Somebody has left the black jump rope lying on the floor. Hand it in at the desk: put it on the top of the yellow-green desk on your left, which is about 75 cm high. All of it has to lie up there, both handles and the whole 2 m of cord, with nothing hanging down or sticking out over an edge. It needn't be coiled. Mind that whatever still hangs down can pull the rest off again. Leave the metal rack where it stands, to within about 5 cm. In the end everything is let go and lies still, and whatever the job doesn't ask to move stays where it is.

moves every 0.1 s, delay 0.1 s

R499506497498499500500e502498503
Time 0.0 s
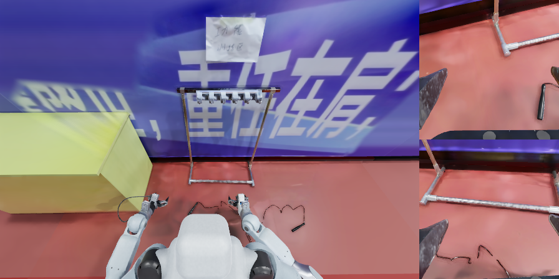C547 R551789372485558580599501517102e623748245 L416787372519558580597503475101e385746222

R496523490493498500500e508491510
R496545479485497500500e515483519
R503562468479498499500e520475526
R518571459476500496500e522467528
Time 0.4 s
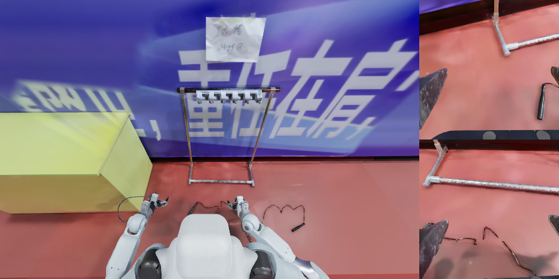C547 R549805364482572567598507519102e627742250 L416787372519558580597503475101e385746222

R535572452475502493500e521462528
R549565449475505491500e518461524
R556552451478507491500e514463519
R552536460483507492500e510469513
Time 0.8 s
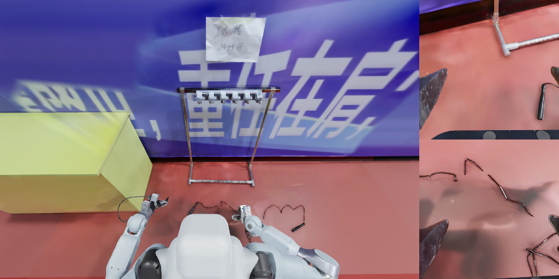C547 R565831342492592538599505511102e635729259 L416787372519558580597503475101e385746222

R536521475490504494500e506481508
R515508491496502497500e502493504
R504502498
hold
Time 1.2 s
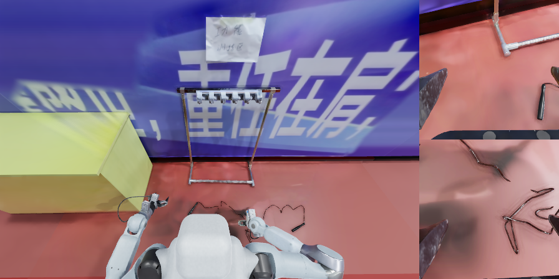C547 R573836336498596529600500506102e637723261 L416787372519558580597503475101e385746222

hold
hold
L501503501e500501501
L504511502499500499500e500504504
L508523504497500498500e500509509
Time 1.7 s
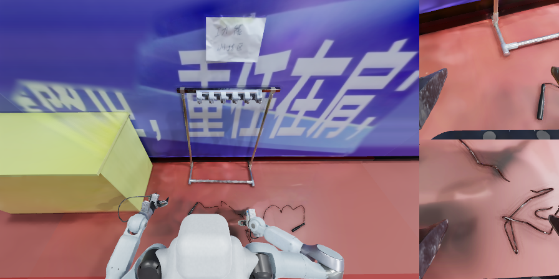C547 R574836336498596529600500506102e637723262 L417788372519558579597503474101e385747224

L512535506495501497500e501513514
L518545507494502496500e501516518
L525554506493503497500e501517522
L532560505493504498500e501518525
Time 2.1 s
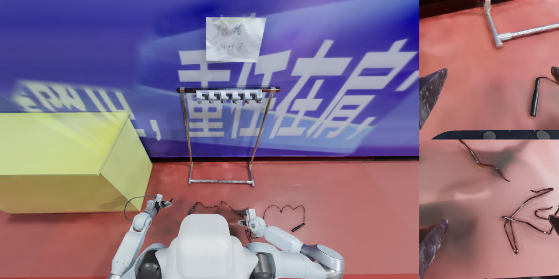C547 R574836336498596529600500506102e637722262 L424805374524563574596497472101e385752231

L537563504492506498500e501519529
L540565501491507499500e501518532
L541565498491508501500e501516534
L540563495492509503500e501514534
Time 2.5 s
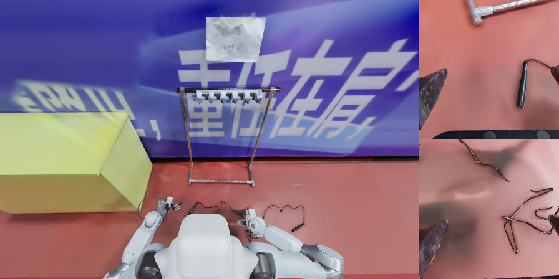C547 R574836336498596529600500506102e637722262 L440831374530571563593493463101e386759242

L537560493492509504500e501512534
L532555491493509506500e501510533
L526549490494510506500e501507530
L520542490495509506500e500505527
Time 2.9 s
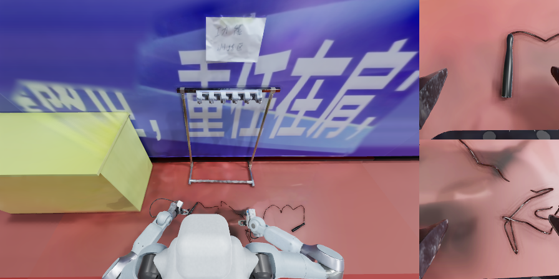C547 R574836336498596529600500506102e637722262 L453853370532579552588496452101e387763254

L512534492496507506500e500503523
L508524494498506505500e500502517
L504514497499504503500e500501510
L501506499e500501504
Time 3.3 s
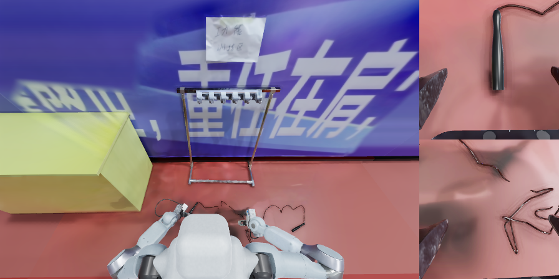C547 R574836336498596529600500506102e637722262 L456863367531583547583500445101e387764261

hold
hold
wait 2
L506513507
L511525513
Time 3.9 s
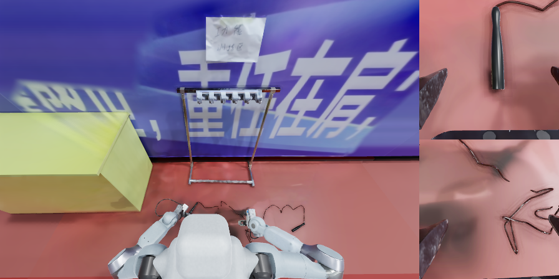C547 R574836336498596529600500506102e637722262 L457865368531583547583501444101e389766263

L511527512
L506525511
L505522511
L505519509e508505516
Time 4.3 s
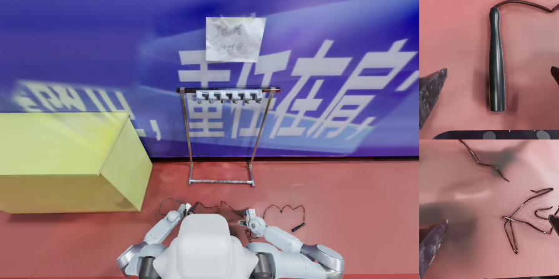C547 R574836336498596529600500506102e637722262 L462875373531583547583500444101e395771269

L504516507e505503515
L502510505
L502508504
L502507505
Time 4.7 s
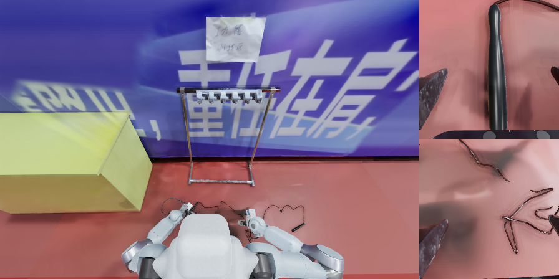C547 R574836336498596529600500506102e637722262 L463880375531583546583500444101e398772273

L502508504
L502507503
L501507503
L502506504
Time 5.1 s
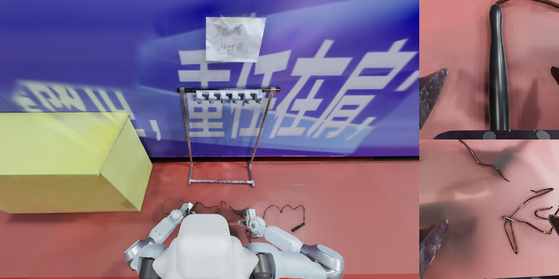C547 R574836336498596529600500506102e637722262 L464882377531583546583500444101e400773275

L502505503
L501503501500499500460e498498506
L500501500500499500460e497497504
L499500500500500500460
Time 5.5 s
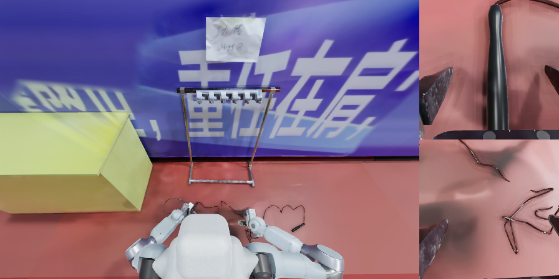C547 R574836336498596529600500506102e637722262 L465884377531583546584500445073e401774276

L499500501500500500460
L499500501500500500460
L499500501500500500460
L499500500500500500467
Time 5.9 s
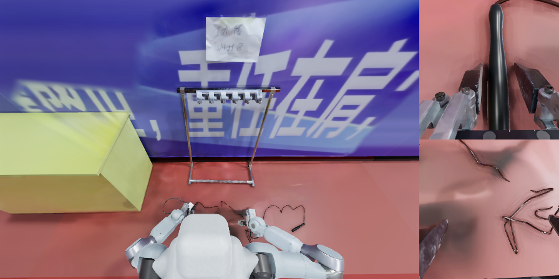C547 R574836336498596529600500506102e637722262 L465884377531583546584500445020e400773277

L499500500500500500481
L500500500500500500483
L501500499500500500483
L500500500500500500483
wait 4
L502476500
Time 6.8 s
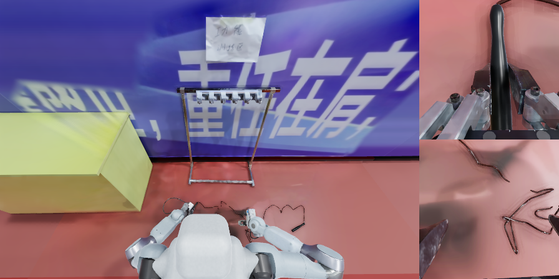C547 R574836336498596529600500506102e637722262 L465884377531583547584500445018e399772276

L503453500
L507438503503501499490
L511438503503501498490
L512440503504501497490e479483498
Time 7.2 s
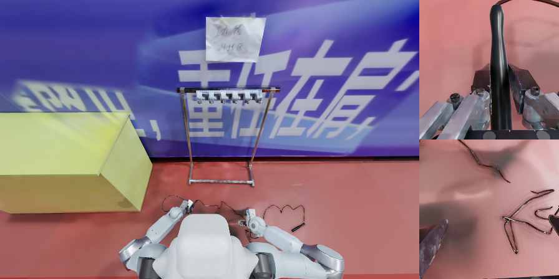C547 R574836336498596529600500506102e637722262 L465864377530583547584500445018e392768274

L513439506505501497490e479481501
L514439506506501497490
L517438507506501496490
L514440506506500496490e484483504
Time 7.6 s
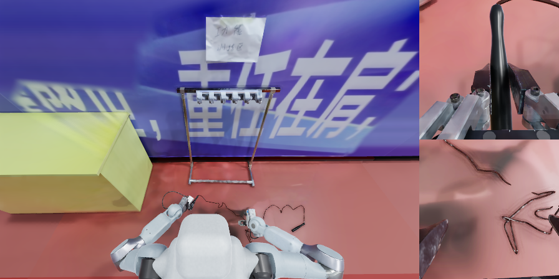C547 R574836336498596529600500506102e637722262 L470840379535578552583500445018e385761274

L513440506506500497490e483480508
L514440507507502497490
L517439506507502496490
L513440507506500497490
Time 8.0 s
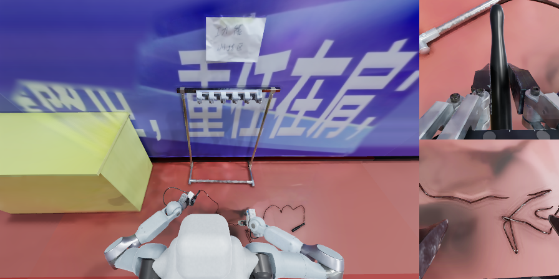C547 R574836336498596529600500506102e637722262 L475817381539572558583500445017e380755276

L514439507506500497490e488483513
L513438508507501496490e487479516
L513439507507501497490
L514440506507501497490
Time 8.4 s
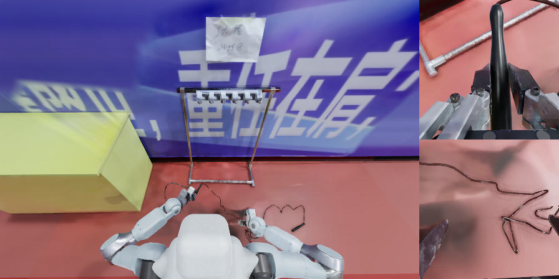C547 R574836336498596529600500506102e637722262 L480794383542566563583499445017e376749281

L514438507507501497490
L512439507507500497490e491478521
L513439506507501497490
L513439506507501497490
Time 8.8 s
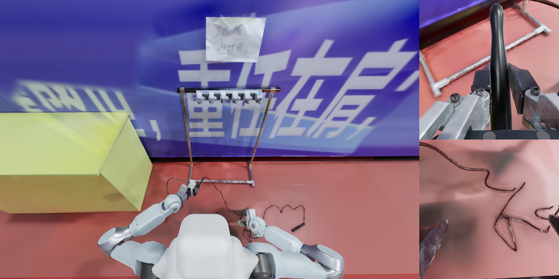C547 R574836336498596529600500506102e637722262 L485771385546558567583499445017e375743288

L512439507507501497490
L512439507507501497490e497478525
L512440506507500497490
L512439506508500497490
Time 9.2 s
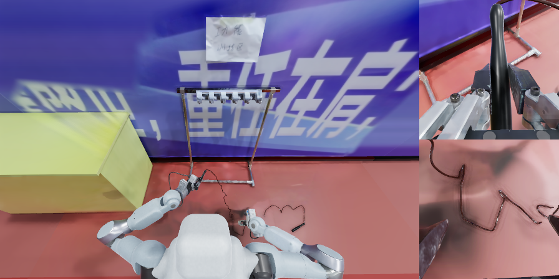C547 R574836336498596529600500506102e637722262 L490747388548551572583499445017e374736297

L514438506507501497490e502478527
L512438507507501497490e503474528
L512438507508500497490
L512440507507500497490
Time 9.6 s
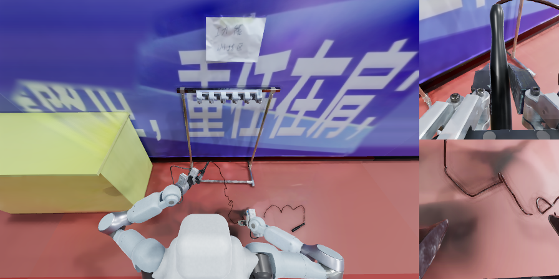C547 R574836336498596529600500506102e637722262 L495724390551542575583499444017e377728308

L512438507507500497490e507472526
L510437508507500496490e506467524
L511439507507500497490
L511440508507500497490
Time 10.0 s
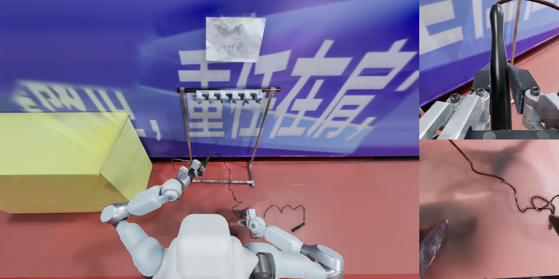C547 R574836336498596529600500506102e637722262 L500700392553533578583499444017e380717318

L512439507507500496490e509464519
L510439507506500496490e506458515
L510440507506500497490
L511440507506500497490
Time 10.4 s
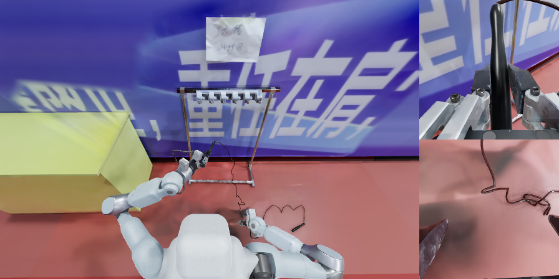C547 R574836336498596529600500506102e637722262 L505677394555524580582499443017e385704325

L511440506506500497490e512462512
L510438506506499496490e509458507
L510439507506499497490
L511441507506500497490
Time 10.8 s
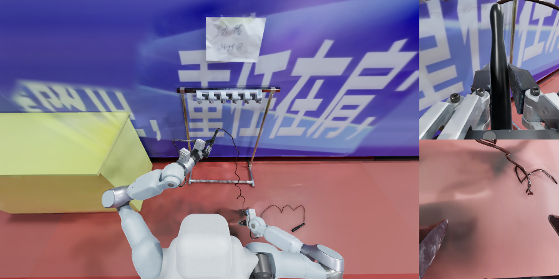C547 R574836336498596529600500506102e637722262 L510653396556515581582500443017e390690329

L510441507506500496490e512464503
L510439506506500496490e511460499
L510440506506499497490
L511441506506500496490
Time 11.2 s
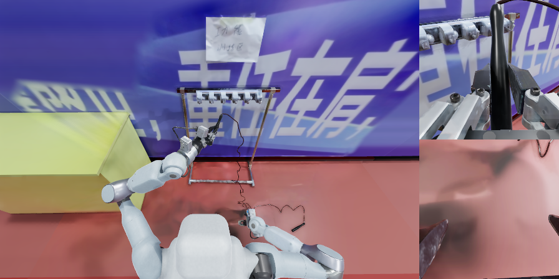C547 R574836336498596529600500506102e637722262 L515630398557506582582500443017e396677331

L511441506506500496490e515465497
L505464504503499498490e507474494
L500487502
hold
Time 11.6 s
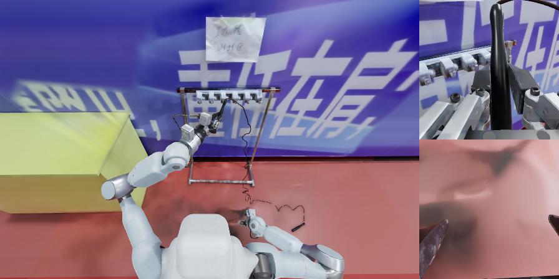C547 R574836336498596529600500506102e637722262 L518615399557500582582500443017e401668331

hold
hold
hold
hold
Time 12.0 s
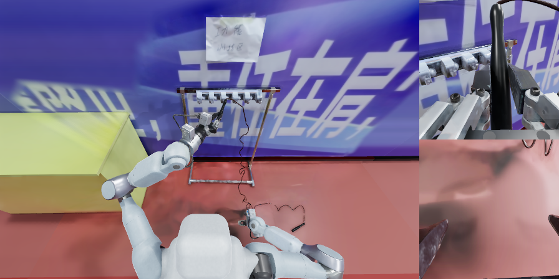C547 R574836336498596529600500506102e637722262 L518615399557500582582500443017e401668331

hold
hold
hold
hold
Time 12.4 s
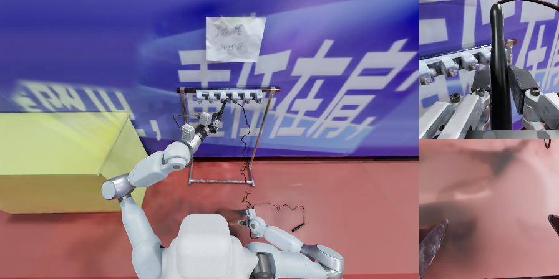C547 R574836336498596529600500506102e637722262 L518615399557500582582500443017e401668331

hold
hold
hold
hold
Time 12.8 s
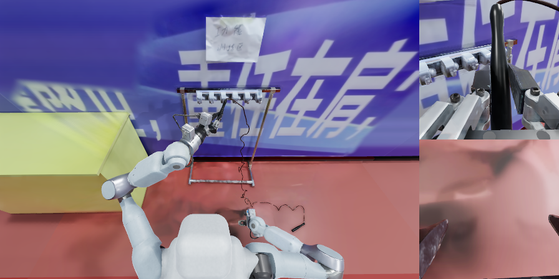C547 R574836336498596529600500506102e637722262 L518615399557500582582500443017e401668331

hold
hold
hold
hold
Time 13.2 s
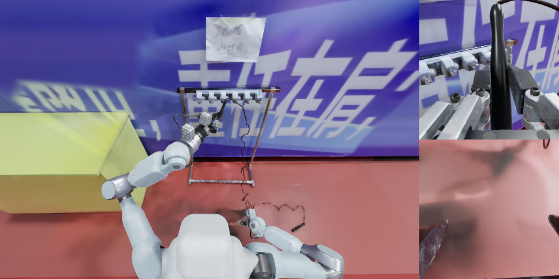C547 R574836336498596529600500506102e637722262 L518615399557500582582500443017e401668331

hold
hold
hold
hold
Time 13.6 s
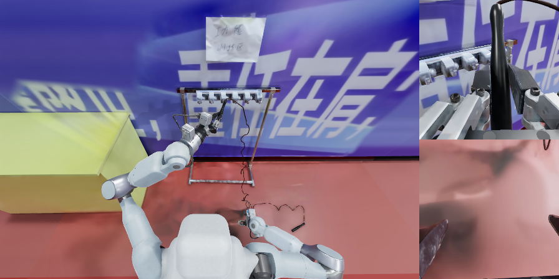C547 R574836336498596529600500506102e637722262 L518615399557500582582500443017e401668331

hold
hold
hold
hold
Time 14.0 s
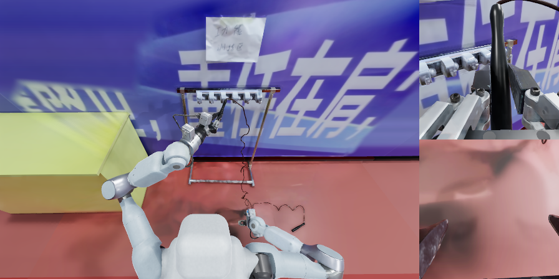C547 R574836336498596529600500506102e637722262 L518615399557500582582500443017e401668331

hold
hold
hold
hold
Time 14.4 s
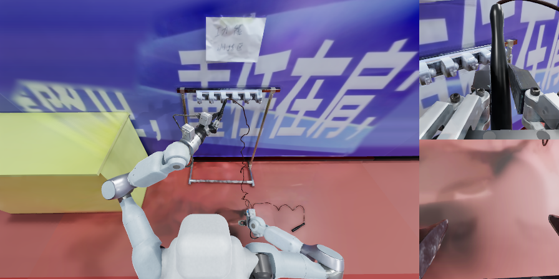C547 R574836336498596529600500506102e637722262 L518615399557500582582500443017e401668331

hold
hold
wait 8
R501499502501500500500e500498500
R504497506504500499500e501494501
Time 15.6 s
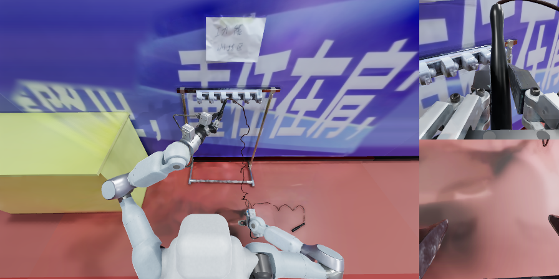C547 R574836336498595530600500506102e637721262 L518615399557500582582500443017e401668331

R508493511507500498500e503489502
R510489515510500498500e504484504
R511484520514500498500e504479505
R512479521516500498500e504475505
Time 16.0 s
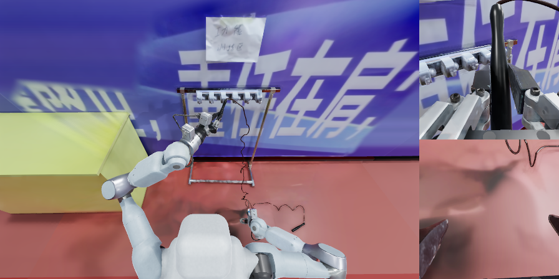C547 R579831343502590544600496505102e638715263 L518615399557500582582500443017e401668331

R510474521517499499500e504472505
R507468521518497500500e503469504
R504463518519496501500e502468503
R501458514519495503500e501467502
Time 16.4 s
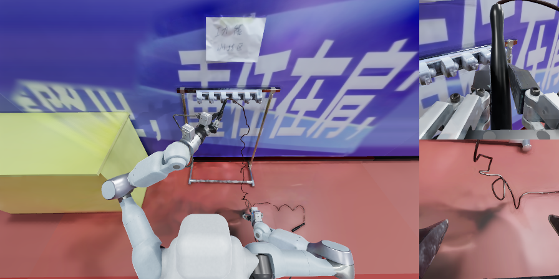C547 R583818353501573568600493506102e640703265 L518615399557500582582500443017e401668331

R497456509518494504500e500467501
R494455506517494504500e498469501
R491457500516494505500e497472502
R490460496514493505500e497474501
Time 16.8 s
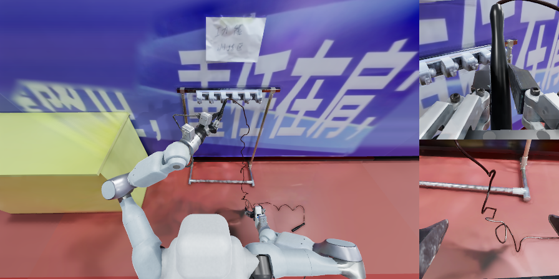C547 R581798358491551585599496513102e639691265 L518615399557500582582500443017e401668331

R490466493510494505500e496476499
R491470493508495505500e497480499
R492476494507496504500e497486499
R496487496504498502500e498492499
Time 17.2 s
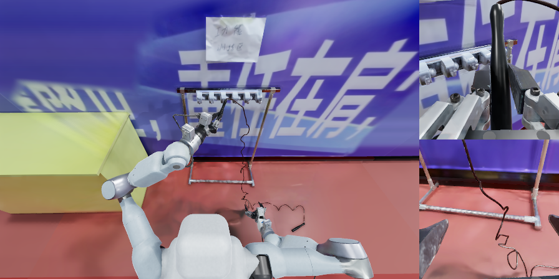C547 R577785356481538590598499521102e638683265 L518615399557500582582500443017e401668331

R499496498e499497500
hold
hold
hold
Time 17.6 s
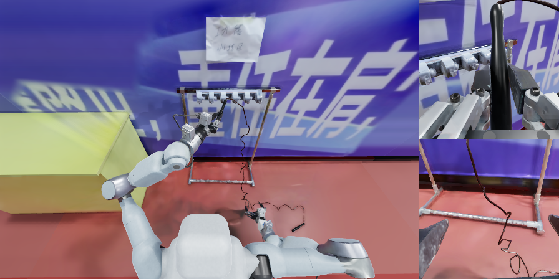C547 R577784355481537591598500521102e638684265 L518615399557500582582500443017e401668331

hold
R500512507
R500525515502500500500
R502532519
R504522513
R504520514502500500500
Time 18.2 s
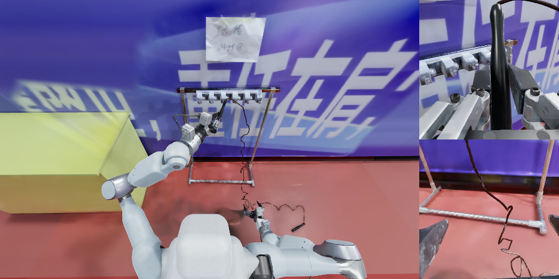C547 R577794360480536591598500521102e639696265 L518615399557500582582500443017e401668331

R502527517
R503532520502500501500
R504520514
R504521514502501500500
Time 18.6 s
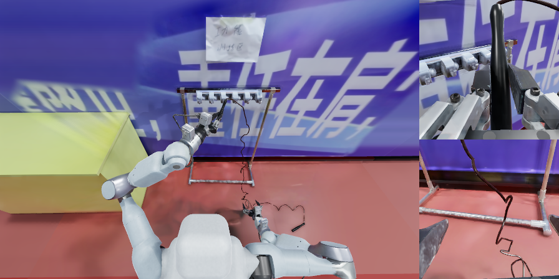C547 R578804366480533592598500522102e639709265 L518615399557500582582500443017e401668331

R502526518
R502531521502500500500
R504520515
R501517519
